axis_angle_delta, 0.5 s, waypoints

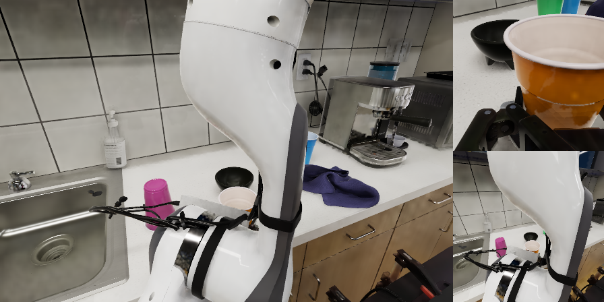R 449 152 47, 66 -70 -26, -72 -69 0, 73. Camera 46 371 451, 82 -38 -43, -42 -91 -1

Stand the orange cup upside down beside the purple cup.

position: 0.0 0.2 0.1; rotation: -0.87 0.50 0.01 0.2; gripper: 7.3
